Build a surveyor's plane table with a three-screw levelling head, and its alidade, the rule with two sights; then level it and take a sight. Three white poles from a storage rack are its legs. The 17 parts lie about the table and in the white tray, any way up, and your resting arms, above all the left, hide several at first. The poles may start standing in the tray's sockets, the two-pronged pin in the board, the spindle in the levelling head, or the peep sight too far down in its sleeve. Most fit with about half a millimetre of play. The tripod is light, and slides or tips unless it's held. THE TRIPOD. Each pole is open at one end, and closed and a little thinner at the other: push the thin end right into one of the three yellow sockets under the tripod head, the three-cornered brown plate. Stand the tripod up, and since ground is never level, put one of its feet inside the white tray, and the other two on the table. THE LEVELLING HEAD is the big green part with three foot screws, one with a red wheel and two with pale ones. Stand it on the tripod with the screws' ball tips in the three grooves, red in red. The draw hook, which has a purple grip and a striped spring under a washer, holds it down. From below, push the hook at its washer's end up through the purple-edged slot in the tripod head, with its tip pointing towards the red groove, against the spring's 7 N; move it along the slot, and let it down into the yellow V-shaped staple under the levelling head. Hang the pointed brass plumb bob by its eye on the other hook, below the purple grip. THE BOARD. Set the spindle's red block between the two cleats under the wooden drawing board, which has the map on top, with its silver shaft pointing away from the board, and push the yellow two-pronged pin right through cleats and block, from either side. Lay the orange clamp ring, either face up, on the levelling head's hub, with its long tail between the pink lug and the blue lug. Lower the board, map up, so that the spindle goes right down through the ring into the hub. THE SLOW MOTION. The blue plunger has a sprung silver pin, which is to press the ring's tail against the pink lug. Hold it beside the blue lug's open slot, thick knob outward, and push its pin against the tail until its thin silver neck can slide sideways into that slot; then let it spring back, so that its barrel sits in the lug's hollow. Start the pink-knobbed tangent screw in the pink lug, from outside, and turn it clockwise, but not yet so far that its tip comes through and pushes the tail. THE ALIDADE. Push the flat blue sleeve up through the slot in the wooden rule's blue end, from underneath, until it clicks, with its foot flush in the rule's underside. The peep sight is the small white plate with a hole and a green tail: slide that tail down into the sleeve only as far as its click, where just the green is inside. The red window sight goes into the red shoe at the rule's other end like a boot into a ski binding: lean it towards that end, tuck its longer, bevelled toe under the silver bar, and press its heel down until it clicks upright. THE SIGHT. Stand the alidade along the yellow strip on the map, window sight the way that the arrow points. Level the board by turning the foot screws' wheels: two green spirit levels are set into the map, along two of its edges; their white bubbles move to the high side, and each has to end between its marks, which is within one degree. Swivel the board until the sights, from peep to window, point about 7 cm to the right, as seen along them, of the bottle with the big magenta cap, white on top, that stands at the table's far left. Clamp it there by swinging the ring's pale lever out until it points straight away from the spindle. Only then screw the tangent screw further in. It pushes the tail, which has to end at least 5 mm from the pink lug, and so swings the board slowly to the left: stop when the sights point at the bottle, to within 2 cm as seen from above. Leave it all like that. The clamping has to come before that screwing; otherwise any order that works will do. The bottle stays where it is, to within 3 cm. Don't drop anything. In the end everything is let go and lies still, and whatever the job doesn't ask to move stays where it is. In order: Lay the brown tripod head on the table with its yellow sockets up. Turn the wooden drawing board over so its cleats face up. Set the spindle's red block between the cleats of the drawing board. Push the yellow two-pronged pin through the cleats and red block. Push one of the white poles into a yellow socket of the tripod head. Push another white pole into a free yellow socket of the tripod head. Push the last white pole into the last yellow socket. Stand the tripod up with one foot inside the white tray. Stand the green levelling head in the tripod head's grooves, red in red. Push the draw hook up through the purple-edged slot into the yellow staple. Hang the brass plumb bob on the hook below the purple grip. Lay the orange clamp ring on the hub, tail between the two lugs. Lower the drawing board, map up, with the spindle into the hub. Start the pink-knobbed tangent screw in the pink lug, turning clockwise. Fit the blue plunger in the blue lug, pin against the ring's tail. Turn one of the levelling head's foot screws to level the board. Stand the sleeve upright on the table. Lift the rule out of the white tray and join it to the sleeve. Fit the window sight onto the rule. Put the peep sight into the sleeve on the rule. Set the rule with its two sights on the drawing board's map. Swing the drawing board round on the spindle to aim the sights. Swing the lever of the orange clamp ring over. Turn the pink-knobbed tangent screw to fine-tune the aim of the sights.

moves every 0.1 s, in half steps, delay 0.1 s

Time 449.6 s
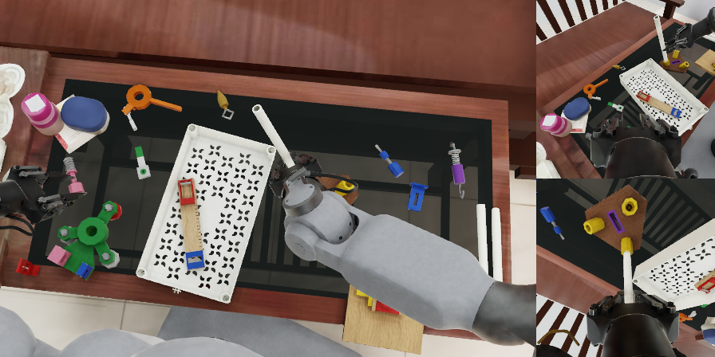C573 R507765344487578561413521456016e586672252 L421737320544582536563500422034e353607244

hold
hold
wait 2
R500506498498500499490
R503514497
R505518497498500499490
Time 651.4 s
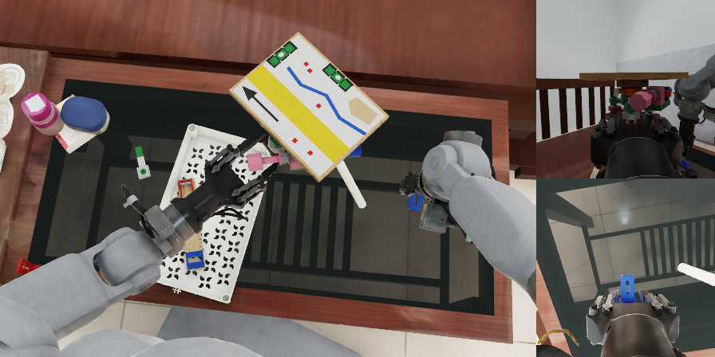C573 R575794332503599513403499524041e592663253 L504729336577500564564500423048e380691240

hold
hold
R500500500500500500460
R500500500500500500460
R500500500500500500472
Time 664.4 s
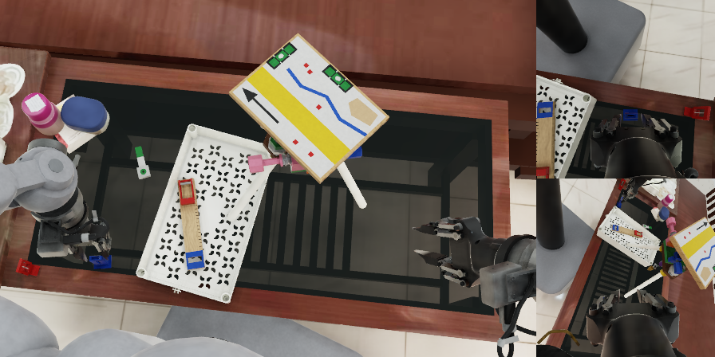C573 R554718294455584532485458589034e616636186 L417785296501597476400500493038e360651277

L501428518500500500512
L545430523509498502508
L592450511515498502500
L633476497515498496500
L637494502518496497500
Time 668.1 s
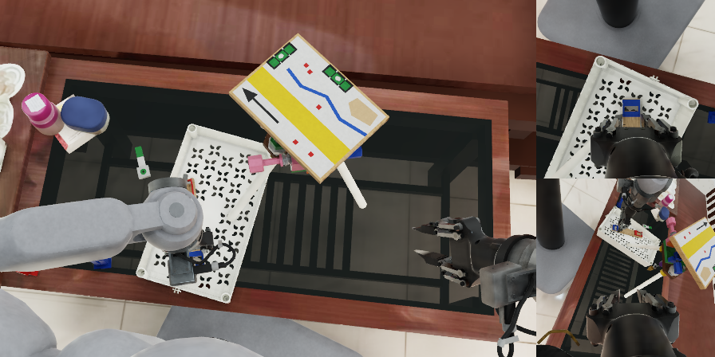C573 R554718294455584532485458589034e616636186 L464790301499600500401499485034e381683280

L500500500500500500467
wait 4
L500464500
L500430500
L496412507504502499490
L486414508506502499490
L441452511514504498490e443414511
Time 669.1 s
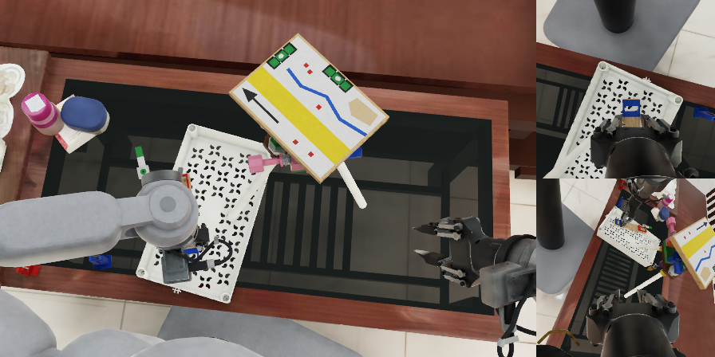C573 R554718294455584532485458589034e616636186 L462778300499600501401499485034e377677281

L400490513521506501490e428390500
L369510503520506507490
L376510499517506504490
L380510498516506504490
L383510501518504506490
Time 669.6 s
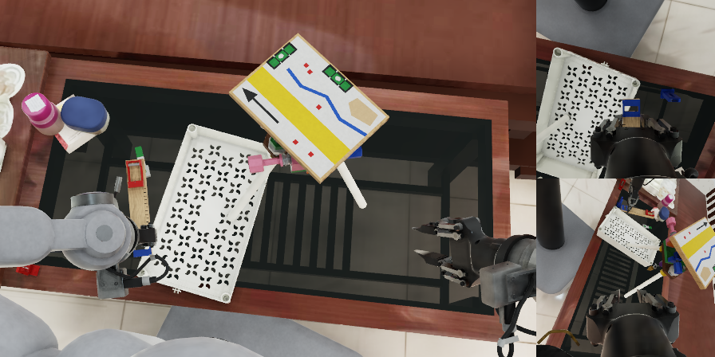C573 R554718294455584532485458589034e616636186 L437775305500598520401502490034e363653281

L408508497514504505490
L428508494508504506490
L449506501507502504490
L455504501505500503490
L471502499
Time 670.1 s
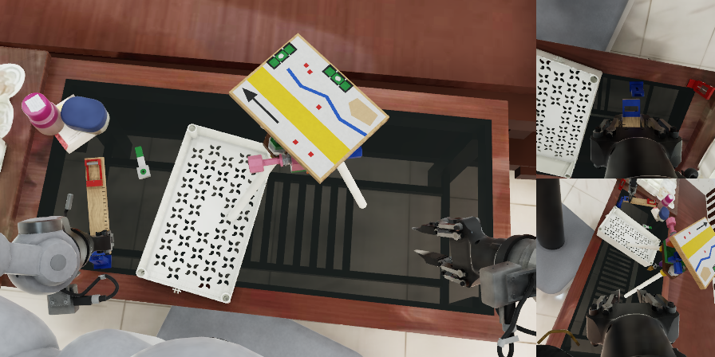C573 R554718294455584532485458589034e616636186 L419777306498595530400500493034e359639281

L485500500
hold
hold
hold
hold
hold
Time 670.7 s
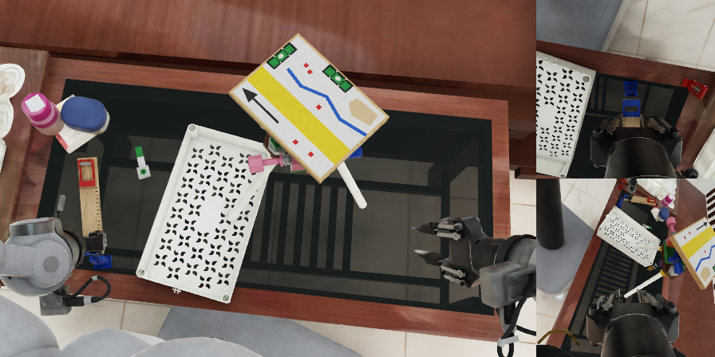C573 R554718294455584532485458589034e616636186 L417777306497595531400499493034e359637281

L501500487
L500502477
L503502472500502500490
L505502478
L505500480
L503500487
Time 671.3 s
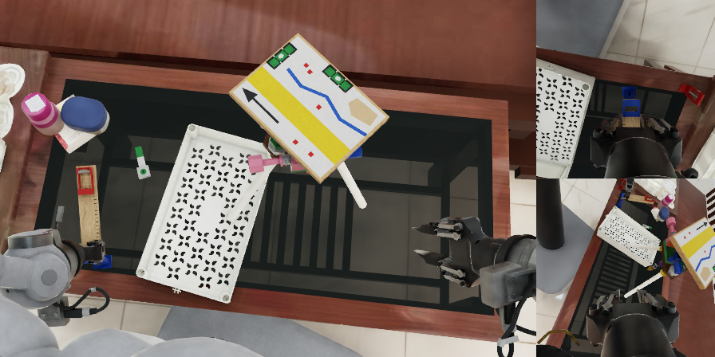C573 R554718294455584532485458589034e616636186 L416777302497595531400499493034e359638281

L503506489
L504510491
L501512489
L499508494
hold
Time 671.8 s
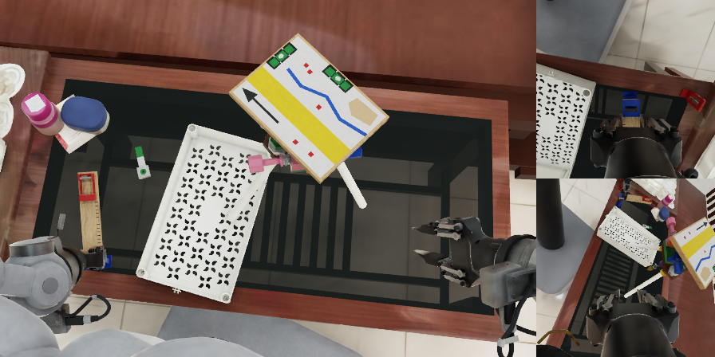C573 R554718294455584532485458589034e616636186 L417779299497595531400499493034e359639280

hold
hold
L502504501
L502510501
L503510503
L501506504
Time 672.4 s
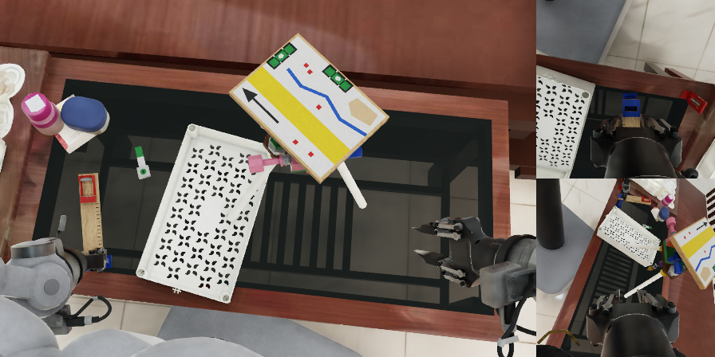C573 R554718294455584532485458589034e616636186 L417780299497595531400499493034e359640280

L501502506
L501500506
L502498508
L503496512
L501498512491500498490
L501500510483500498490
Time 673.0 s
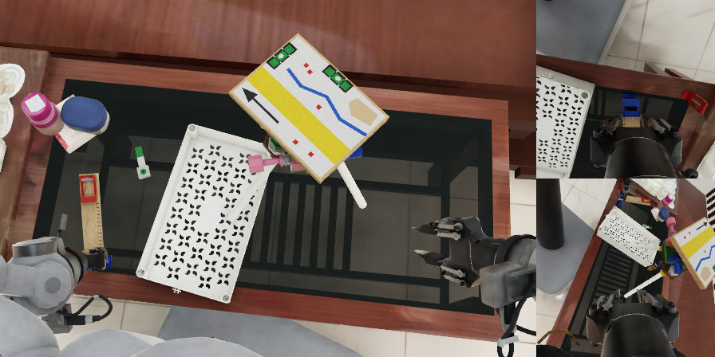C573 R554718294455584532485458589034e616636186 L417781299497596529400499493034e359641280

L498500517479500499490
L502502516475500498490
L501504518474500496490
L500500500500500500490
L500500500500500500490
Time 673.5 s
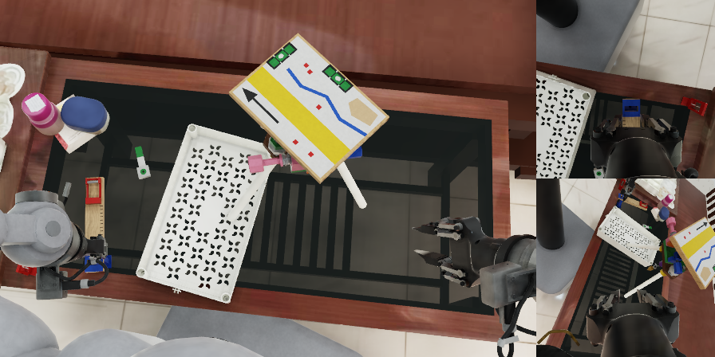C573 R554718294455584532485458589034e616636186 L417782300499600510400499494034e359638282

L506502474487502497490
L501500510
L499482511
L498462509
L502468522513500501490
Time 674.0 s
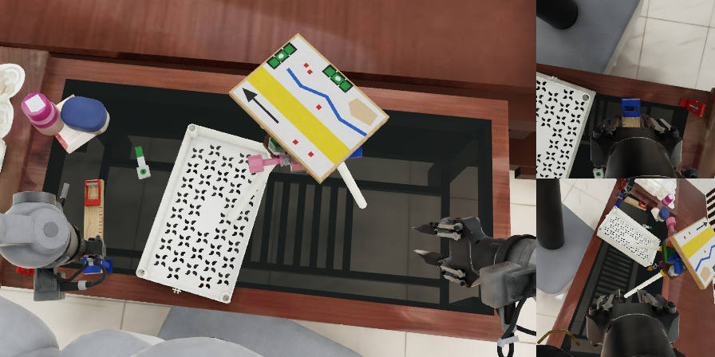C573 R554718294455584532485458589034e616636186 L416780298499600506400499494034e359636282

L506486530521500501490
L503496518519500501490
L503500512515500500490
L502502510512500499490
L502502510510500499490
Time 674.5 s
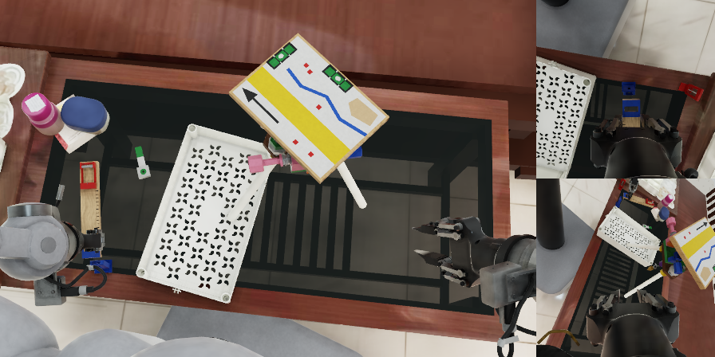C573 R554718294455584532485458589034e616636186 L416777305498597523400499494034e359634282

L502502508511500501490
L501502510511500501490
L502504508508500500490
L501502504
hold
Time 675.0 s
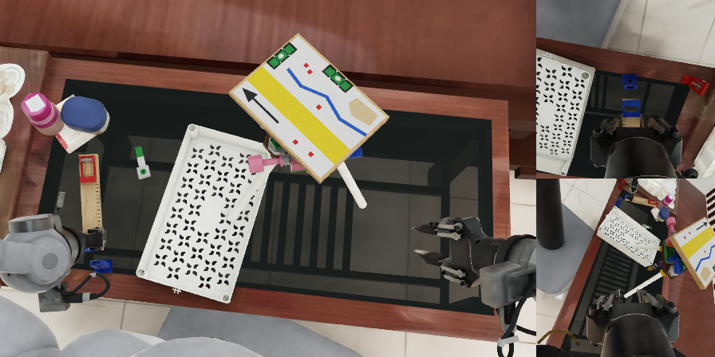C573 R554718294455584532485458589034e616636186 L417777308498595532400500494034e359637281

hold
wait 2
L500500498500482500490
L499500496500466500490
L509498496500462500490
L510498498502462500490
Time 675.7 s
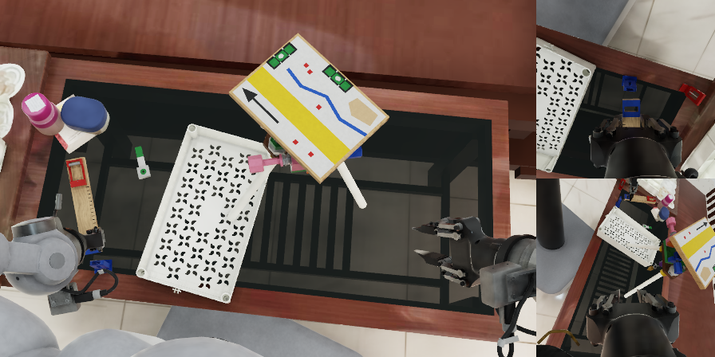C573 R554718294455584532485458589034e616636186 L415778306491595531403498477034e359640280

L512498499501462498490
L508498498500462500490
L509496502502462500490
L511498501502462500490
L508498500500462500490
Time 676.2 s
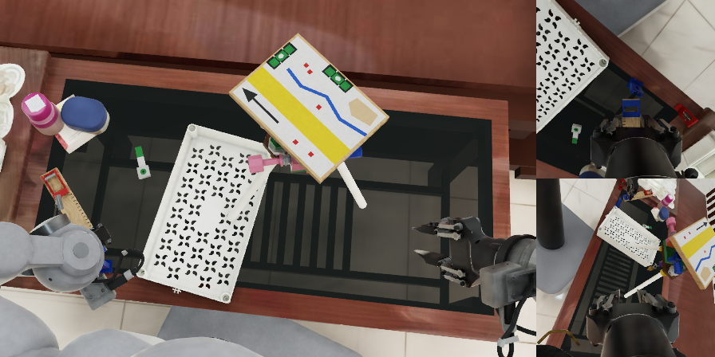C573 R554718294455584532485458589034e616636186 L415778304479594526417497444034e360650278

L507498502502462500490e503542472
L503498505502462500490e502548460
L503502495500460500490
L501500498500460500490
L501502496500460500490
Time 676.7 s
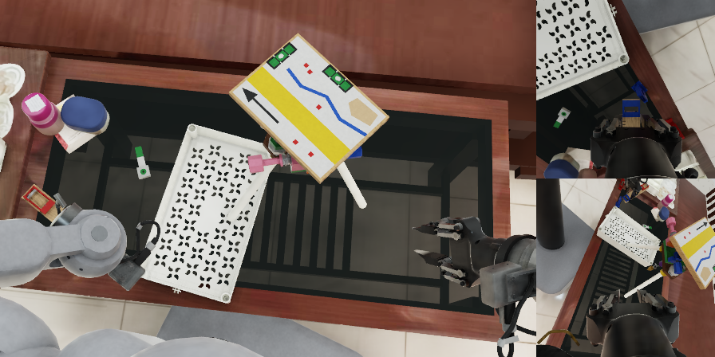C573 R554718294455584532485458589034e616636186 L417777303471594517442497419034e363663268

L498500499502460500490e531582403
L501500496502458500490e542582405
L500500494500458500490
L500502498502462493490
L499502502503478495490
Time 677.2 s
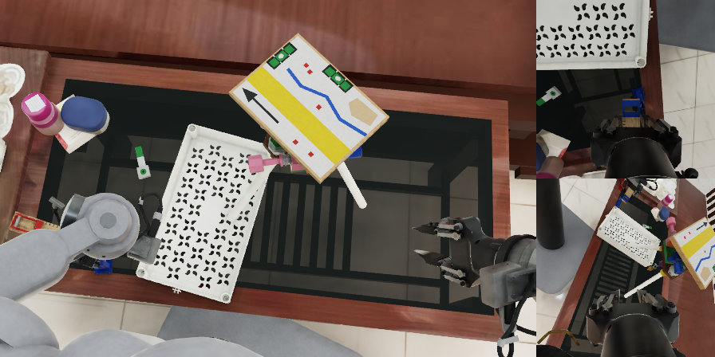C573 R554718294455584532485458589034e616636186 L417778302467594506474497403034e370681247

L496500501500492500490
hold
L499500504
L499498504
L499498504
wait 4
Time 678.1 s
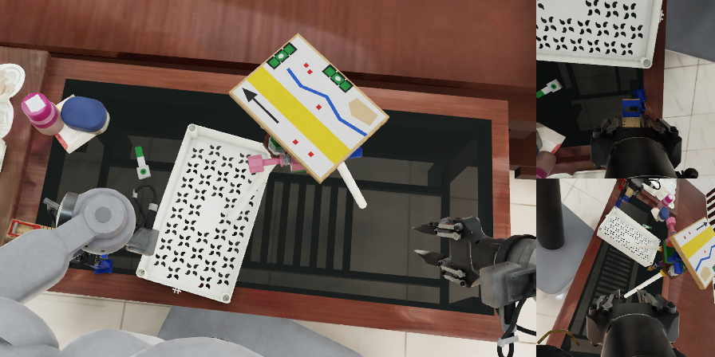C573 R554718294455584532485458589034e616636186 L416778302468595504481498402034e372682243

hold
L501492498502528500490
L502486493502558501490
L503488479500568502490e462446481
L503490479500566502490e463442483
L501496479500564502490
L502500483503566503490
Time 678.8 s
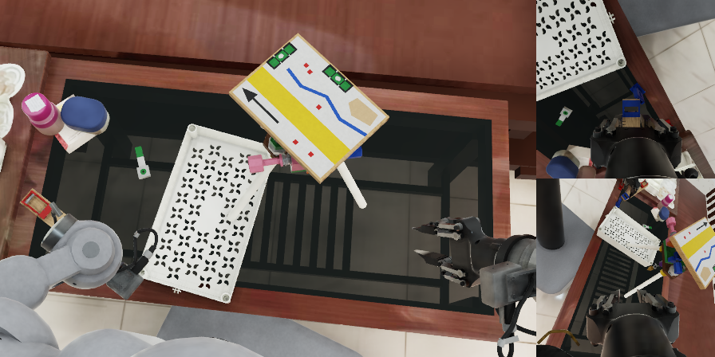C573 R554718294455584532485458589034e616636186 L417775301474594523435500424034e364671242

L500504477501566504490
L500506475499566502490
L498504478500566502490
L498504476501568504490
L496514476499548504490
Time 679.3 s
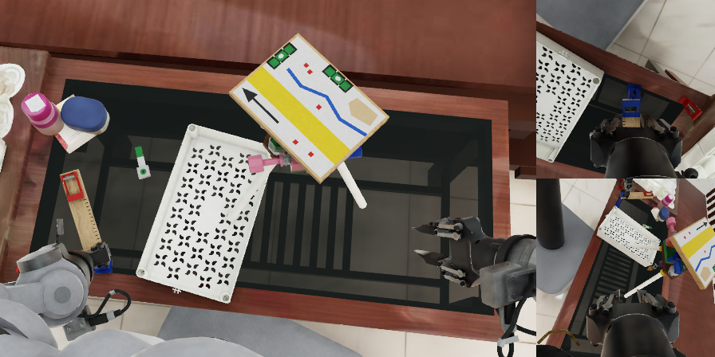C573 R554718294455584532485458589034e616636186 L419775299492592537403501477034e355652252

L491526482497528503490
L495520489498512500490
L495506497
hold
hold
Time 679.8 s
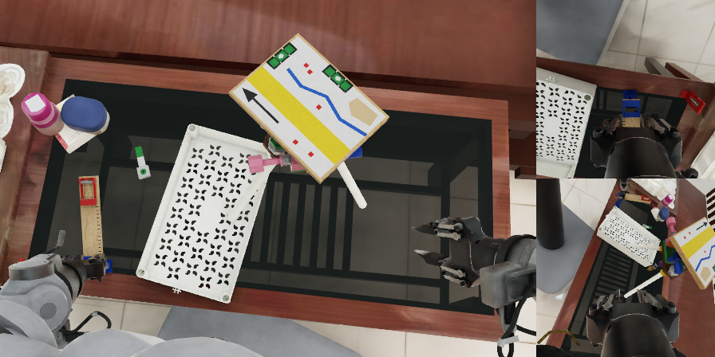C573 R554718294455584532485458589034e616636186 L418778297498593538400500495034e354646257

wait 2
L500504500487500499490
L500506502475500500490
L501500520477500500490
L501500520477500498490
L498502517481500499490
L497504519488500501490
